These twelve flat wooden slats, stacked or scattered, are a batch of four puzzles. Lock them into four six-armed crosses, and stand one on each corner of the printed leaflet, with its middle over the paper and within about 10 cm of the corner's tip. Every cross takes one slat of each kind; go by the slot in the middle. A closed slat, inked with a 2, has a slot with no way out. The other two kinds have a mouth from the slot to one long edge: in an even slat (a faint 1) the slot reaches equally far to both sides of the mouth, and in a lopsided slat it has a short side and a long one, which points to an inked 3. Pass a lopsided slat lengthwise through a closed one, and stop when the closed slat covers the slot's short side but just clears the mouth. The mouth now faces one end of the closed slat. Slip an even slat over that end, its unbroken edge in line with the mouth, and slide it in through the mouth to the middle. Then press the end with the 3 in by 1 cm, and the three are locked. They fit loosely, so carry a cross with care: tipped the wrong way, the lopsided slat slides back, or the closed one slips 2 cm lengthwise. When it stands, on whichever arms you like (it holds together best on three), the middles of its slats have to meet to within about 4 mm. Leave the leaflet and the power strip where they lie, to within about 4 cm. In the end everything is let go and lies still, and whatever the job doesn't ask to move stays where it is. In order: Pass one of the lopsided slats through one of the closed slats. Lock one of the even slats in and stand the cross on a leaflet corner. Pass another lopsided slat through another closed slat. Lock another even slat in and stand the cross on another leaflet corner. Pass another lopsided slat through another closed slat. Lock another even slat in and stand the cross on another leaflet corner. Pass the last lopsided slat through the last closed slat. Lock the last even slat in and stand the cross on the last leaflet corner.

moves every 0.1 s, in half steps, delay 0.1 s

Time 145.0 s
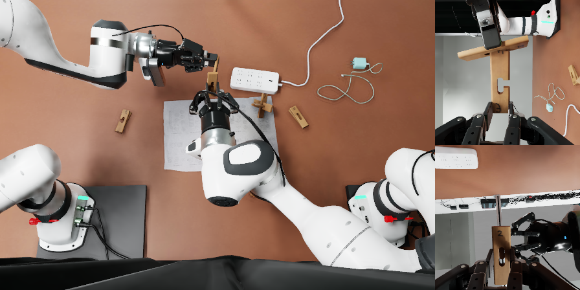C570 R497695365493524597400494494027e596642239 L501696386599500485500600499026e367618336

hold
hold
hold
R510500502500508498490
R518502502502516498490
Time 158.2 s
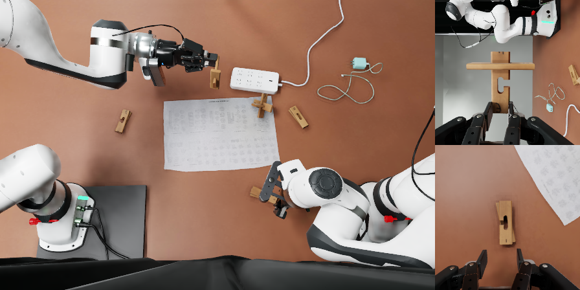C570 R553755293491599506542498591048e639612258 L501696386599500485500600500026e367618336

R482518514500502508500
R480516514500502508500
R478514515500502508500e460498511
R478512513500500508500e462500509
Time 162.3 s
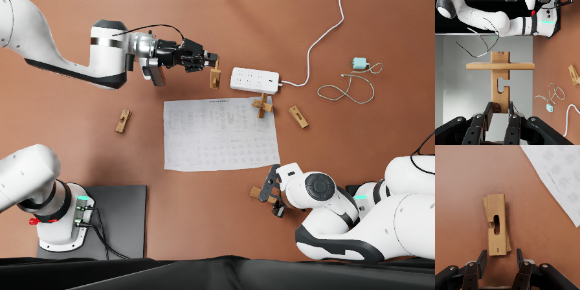C570 R554770295490599507544498590048e616612265 L501696386599500485500600500026e367618336

R474498503500496506500
R474496507500496506500
R474492507502498506500
R474490507502498506500
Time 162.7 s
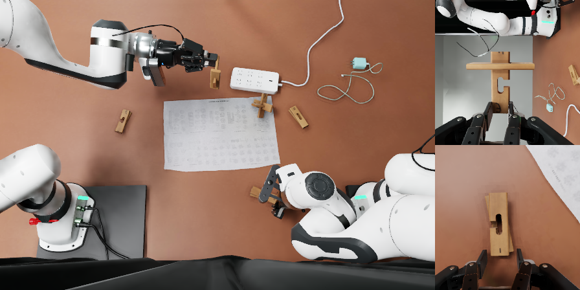C570 R554771294490599506543499590048e614612265 L501696386599500485500600500026e367618336

R474490507502498506500
R476490507500498506500
R480492506500498506500
R486494504
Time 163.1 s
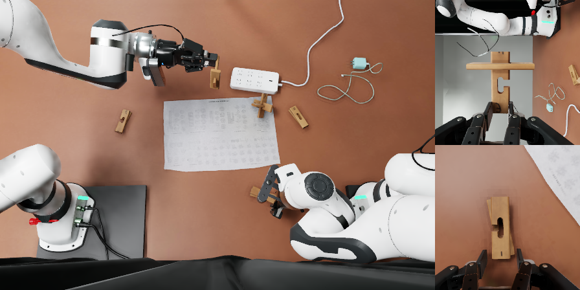C570 R552771295489599506543499590048e614613265 L501696386599500485500600500026e367618336

R492496500
R498496496
R500498494
R502498494
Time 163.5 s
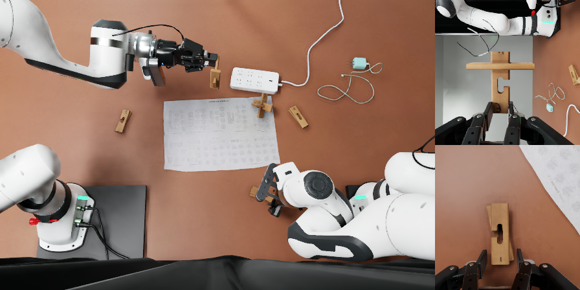C570 R551770296487599507542499591048e613613266 L501696386599500485500600500026e367618336

R504498496
R504498498
R504500500
R506500502
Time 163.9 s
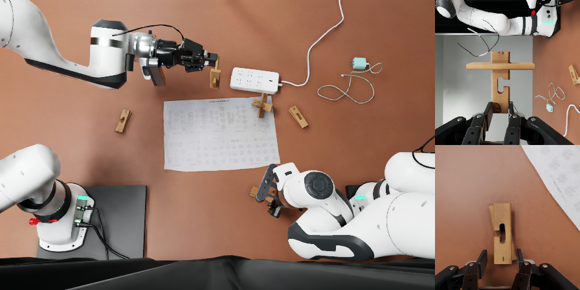C570 R550770295487599506542500591048e613612267 L501696386599500485500600500026e367618336

R506502502
R504500504
hold
hold
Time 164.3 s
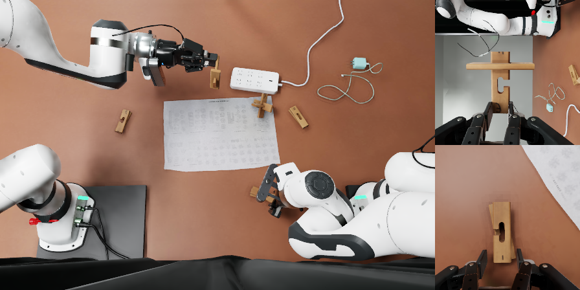C570 R551770295487599506542500591048e613612267 L501696386599500485500600500026e367618336

hold
hold
R500500500500500500460
R500500500500500500460
R500500500500500500460
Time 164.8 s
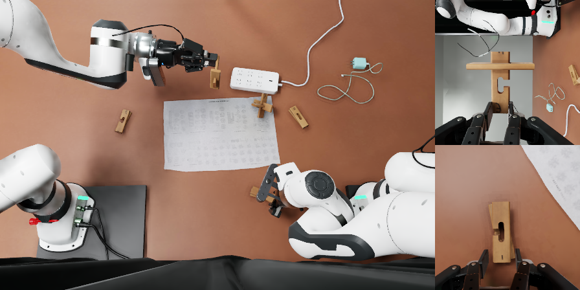C570 R551770295487599506542500591039e613612267 L501696386599500485500600500026e367618336

R500500500500500500466
R500500500500500500473
R500500500500500500473
R500500500500500500473
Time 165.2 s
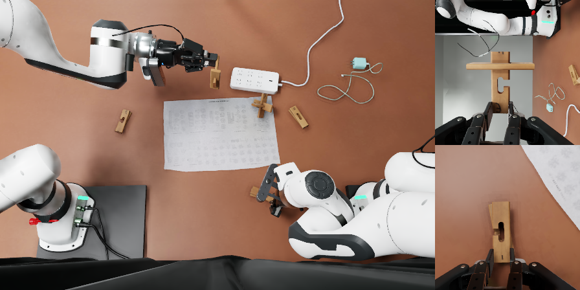C570 R551770295487599506542500591027e614612267 L501696386599500485500600500026e367618336

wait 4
R500492500
R500484500
R500470498
R504460492
R512444494
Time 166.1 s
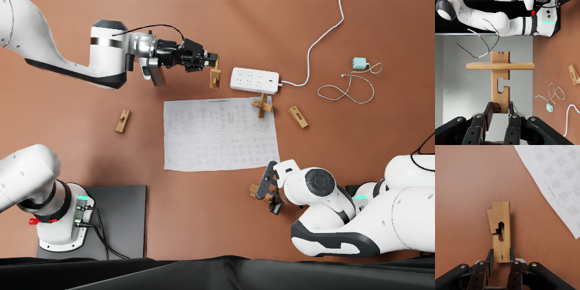C570 R550766297486599507542500591027e617611268 L501696386599500485500600500026e367618336

R520434500e622502435
R525426525e634518411
R521414552506500498490
R522410574510498502490
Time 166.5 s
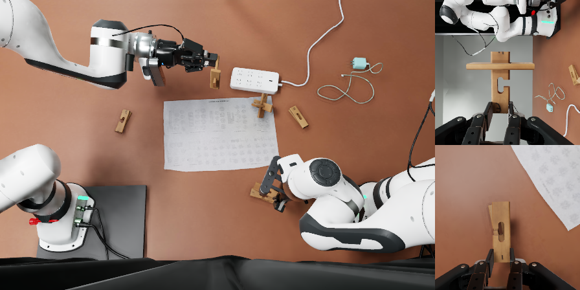C570 R553759298488599501543504590027e629609267 L501696386599500485500600500026e367618336

R526414583510498502490
R524436563510498500490
R519458538508498500490
R512476514508498498490
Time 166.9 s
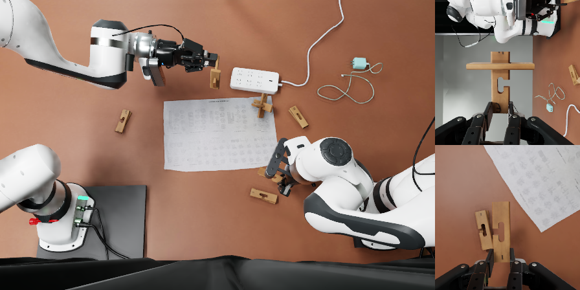C570 R555750308486599503543503590027e641612258 L501696386599500485500600500026e367618336

R508484504506496498490
R508488502504496498490
R506490502
R504490502
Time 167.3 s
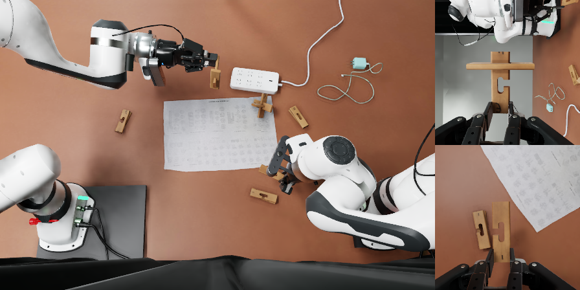C570 R556748309486599504543502590027e643613255 L501696386599500485500600500026e367618336

R504492502
R502496500
hold
hold
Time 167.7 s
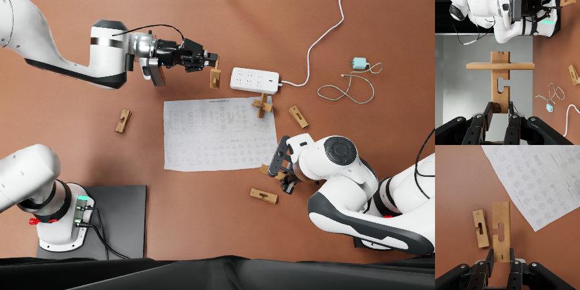C570 R556747309487599506541500591027e645614253 L501696386599500485500600500026e367618336

hold
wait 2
R486496516
R475490535500498502490
R457484557500496506490
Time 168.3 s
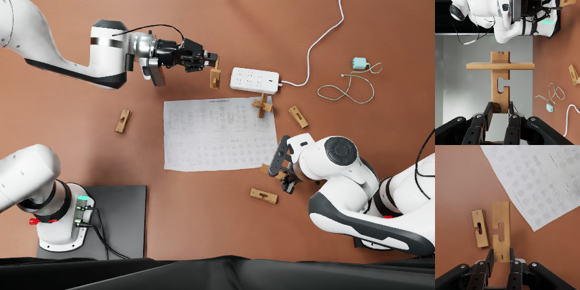C570 R556747310487599506541500591027e645614253 L501696386599500485500600500026e367618336

R442478571498492510490
R442482567498492510490
R438482571498488512490
R434482574498486514490
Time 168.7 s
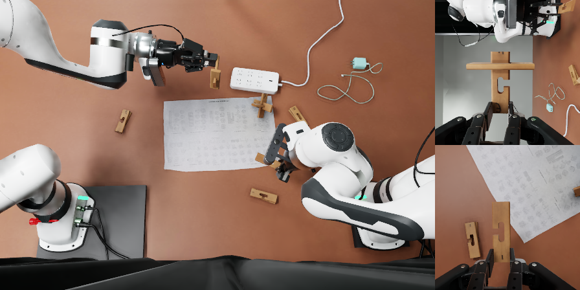C570 R552743319484598508540499592027e639612257 L501696386599500485500600500026e367618336

R432482578498484516490
R430480582498484518490
R428482584500482518490
R428482584500482518490
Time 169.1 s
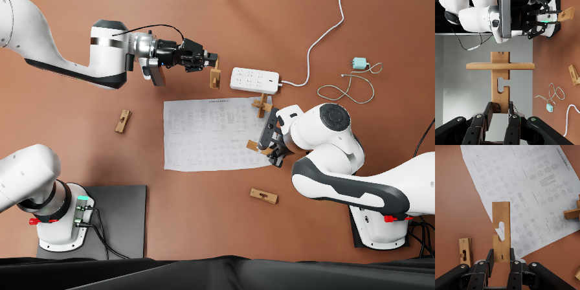C570 R544740330477597507534501594027e633609265 L501696386599500485500600500026e367618336

R428482586500482518490
R426480588502482520490
R428480588502484520490
R428480588502484520490
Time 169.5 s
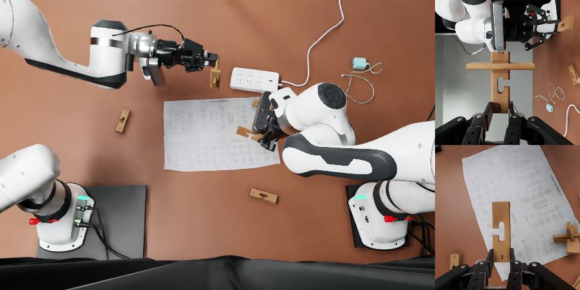C570 R536736341469595506527502596027e628606277 L501696386599500485500600500026e367618336

R428478588502484518490
R428478588504484518490
R426474588504486518490
R424472588504486518490
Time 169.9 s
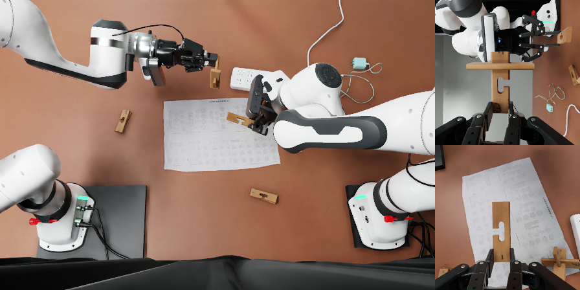C570 R528732352461592505520503598027e624605288 L501696386599500485500600500026e367618336

R426472586504488516490
R418460584504490514490
R412452582504492512490
R415446562502494510490
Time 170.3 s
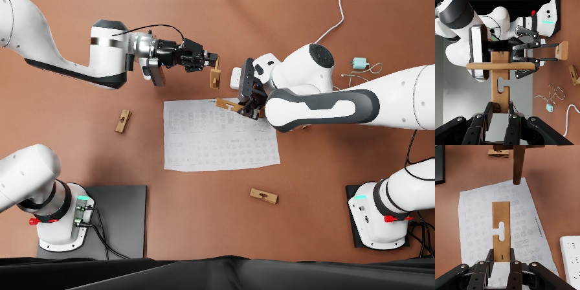C570 R518726362455589505514501599027e622605297 L501696386599500485500600500026e367618336

R425446544500498508490
R449464525498500506490
R468480515
R484492510
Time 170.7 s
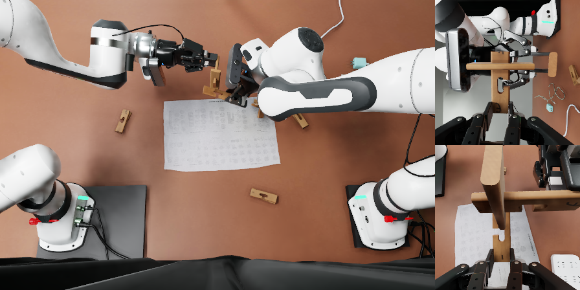C570 R509719368453588506512500599027e621606303 L501696386599500485500600500026e367618336

R490498508
R490500508
R490500508
R492500508
R494500508
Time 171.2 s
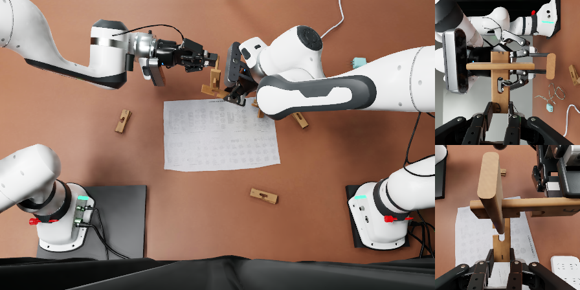C570 R508718368452588506512500599027e620606303 L501696386599500485500600500026e367618336

R496500504
hold
hold
hold
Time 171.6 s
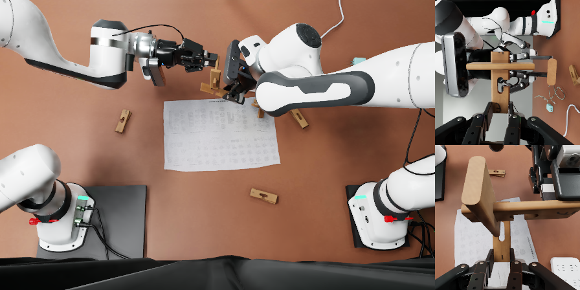C570 R507719369452587505513501599027e620606305 L501696386599500485500600500026e367618336

hold
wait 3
R500496500
R496494502
R494490502
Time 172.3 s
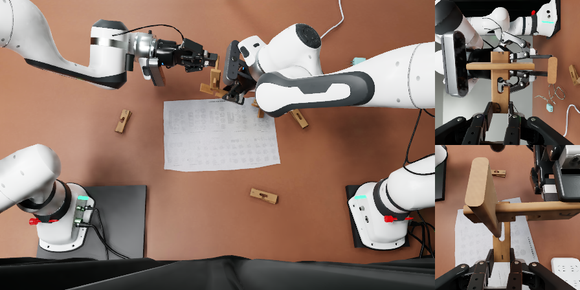C570 R507718369452587505512501599027e620606305 L501696386599500485500600500026e367618336

R492488502
R492486500
R492486500
R492486500
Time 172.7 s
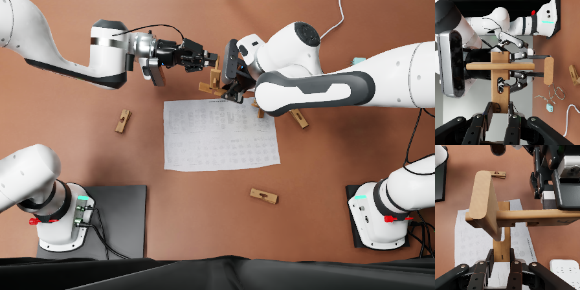C570 R506717369451587505512501599027e620606305 L501696386599500485500600500026e367618336

R492486500
R492486500
R492486500
R492486502
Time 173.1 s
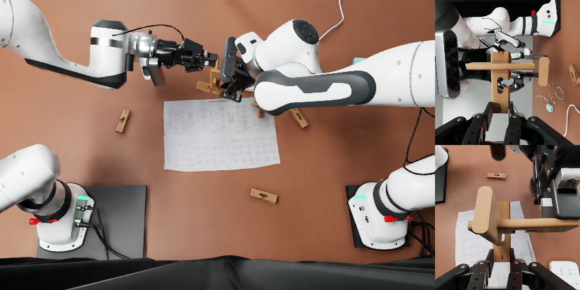C570 R505715370451587505512501599027e620606305 L501696386599500485500600500026e367618336

R492486502
R496488500
R498490500
R502490498
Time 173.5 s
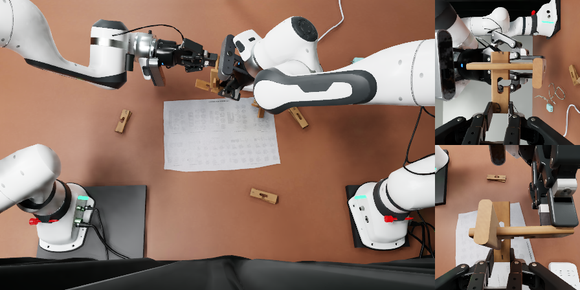C570 R504714370451587505512501599027e620606305 L501696386599500485500600500026e367618336

R504488498
R506488498
R508488498
R506490498
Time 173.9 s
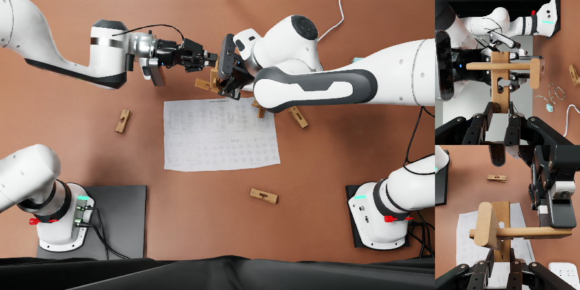C570 R504713370452587505511501599027e620606305 L501696386599500485500600500026e367618336

R506492496
R504494496
R504494496
R504496496
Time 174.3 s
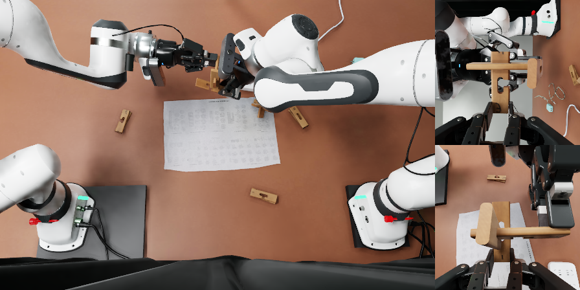C570 R504712370452587505511501599027e620606304 L501696386599500485500600500026e367618336

R504496498
R504498498
hold
hold
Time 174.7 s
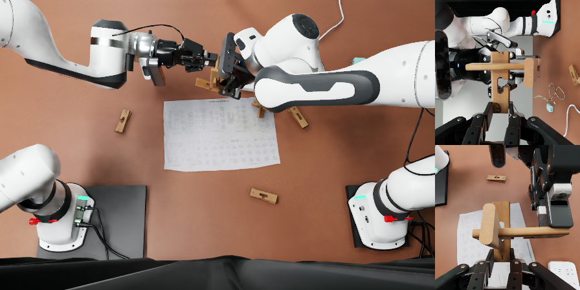C570 R504712370452587505512501599027e621606303 L501696386599500485500600500026e367618336

hold
hold
hold
hold
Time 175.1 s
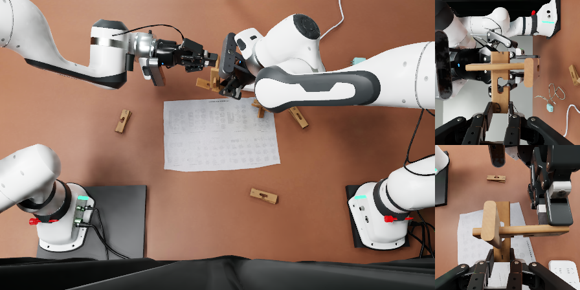C570 R505712370452587505513501599027e621606303 L501696386599500485500600500026e367618336

hold
hold
hold
hold
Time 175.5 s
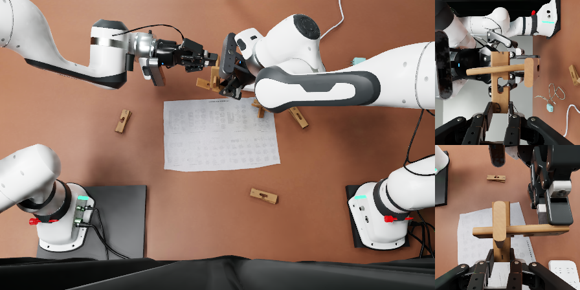C570 R505712370452587505513501599027e621606303 L501696386599500485500600500026e367618336

hold
R500502500500496500490
R502504498
R502504494498494500490
R502502490
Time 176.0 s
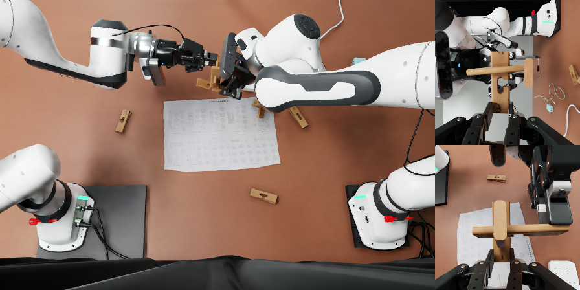C570 R505712370452587505512501599027e621606303 L501696386599500485500600500026e367618336

R502500490496496500490
R500498490494498500490
R502496492494498500490
R500494494
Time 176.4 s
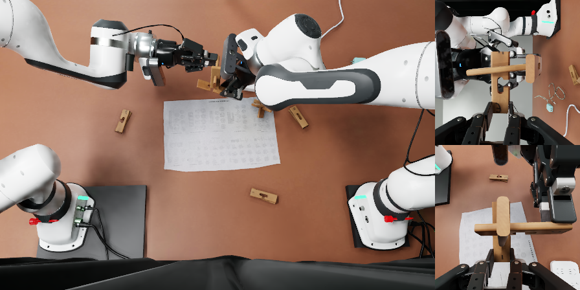C570 R505712369451587503511503599027e621606302 L501696386599500485500600500026e367618336

R502494496496496500490
R502494496
R506494498496496498490
R508496498498498496490
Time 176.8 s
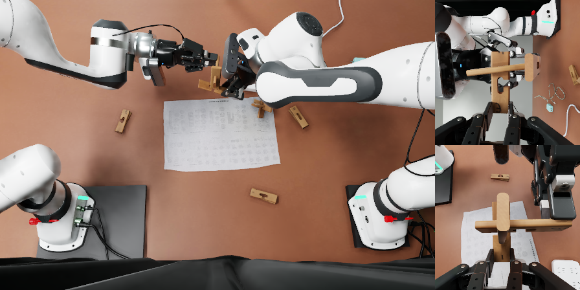C570 R506712369451587501510504599027e621606302 L501696386599500485500600500026e367618336

R510496498498498494490
R510496498498498490490
R510496500500500486490
R510494502500500482490
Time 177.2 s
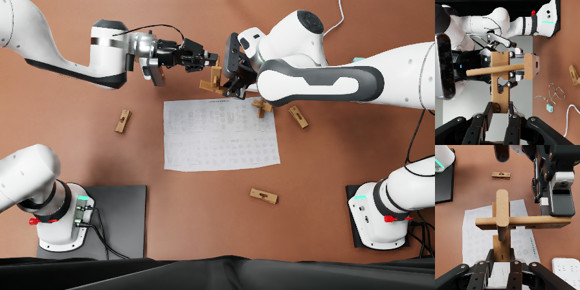C570 R507712368453588500509505599027e621605301 L501696386599500485500600500026e367618336

R510494502502502480490
R510494504502502480490
R508494504502502480490
R508494504500502480490
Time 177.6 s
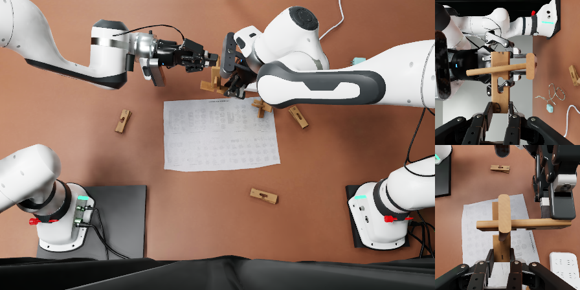C570 R508711368459591501510503600027e621605301 L501696385599500485500600500026e367618336

R506494504500502482490
R504494504502504482490
R502496506502504484490
R500496506502504486490 L496500502
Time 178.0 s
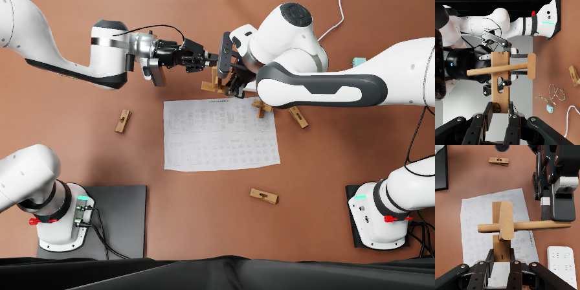C570 R509710368466594502510501599027e621605301 L501696385599500484500600499026e367618336

R496494506500502490490 L496500502
R494492504500502490490 L496500502
R492494504500502492490 L496500502
R492494506500502494490 L496500502
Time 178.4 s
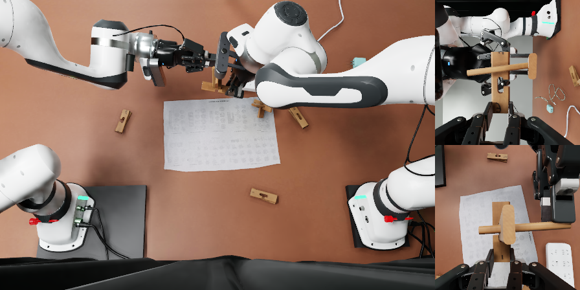C570 R509709368469595503510500599027e621606302 L501696385599500484500600499026e367618336

R492496504 L496500502
R494496504
R494496504
R494496502
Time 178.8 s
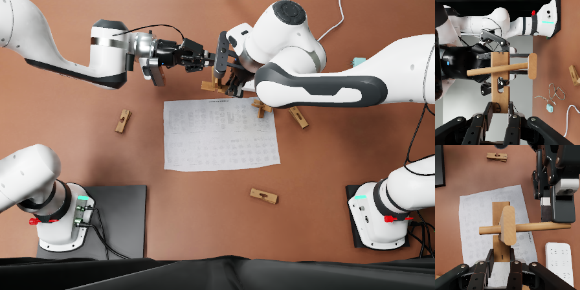C570 R509709368470595503511500599027e621606302 L501696386599500485500600499026e367618336

R494496502
R494498502
R496498500
L502502496
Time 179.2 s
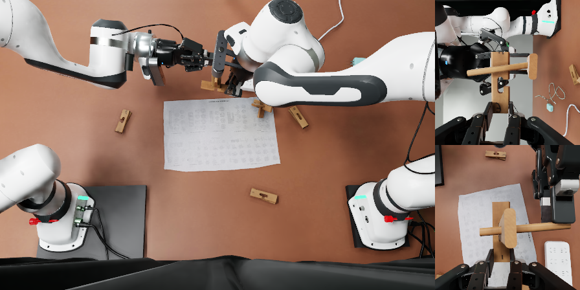C570 R509709369472596503511500599027e621606303 L501696386599500485500600499026e367618336

L502502496
L502502496
L502502496
R502498492490500500490 L502500496
R504496486480500500490 L502500496
R506492490476498499490 L502500496
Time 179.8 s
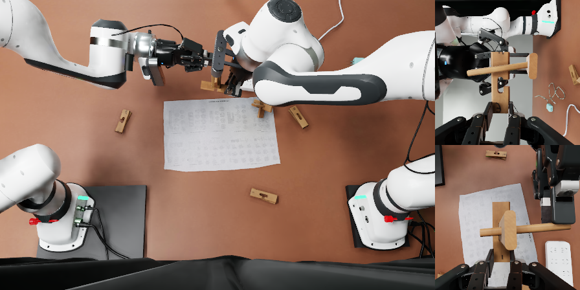C570 R509709368472596502511502599027e621606304 L501696386599500485500600499026e367618336

R508488496476498497490
R506486508482496496490
R504484516486496496490
R502490520500494498490
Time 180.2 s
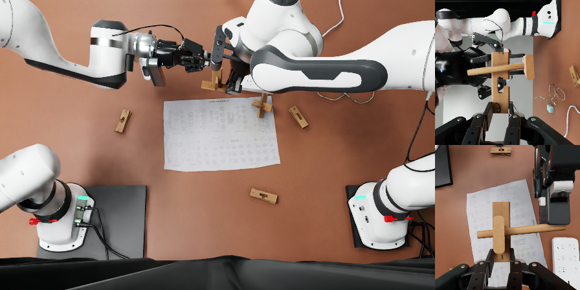C570 R509706368475597493512510599027e620606307 L501696385599500485500600499026e367618335

R500498520514492498490
R504498520522492497490 L504498498
R504494518526494497490 L506498496
R502492518526496497490 L506498496
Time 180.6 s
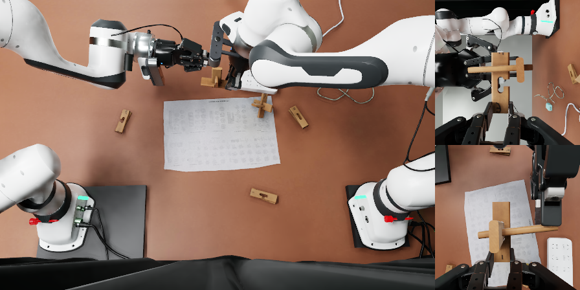C570 R509704370477597496509506599027e620607308 L500696386599501485499600500026e367618335

R504490516528498499490 L506498496
R504496514530498499490 L506496496
R506500514530498499490 L506496496
R506504506528498501490 L506496496
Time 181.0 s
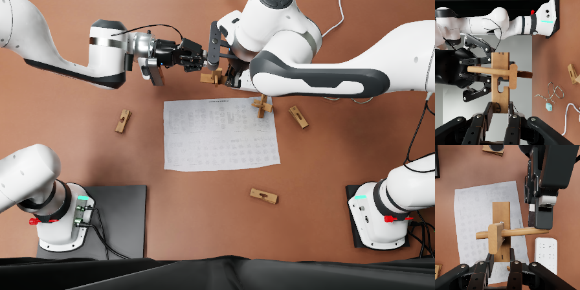C570 R509702373479598507507494600027e620606305 L500697386599501485499600500026e367618335

R504506500524498501490 L506496496
R504506498518498502490 L506498496
R504506500512500504490 L504498498
R502506500508500504490 L504498500
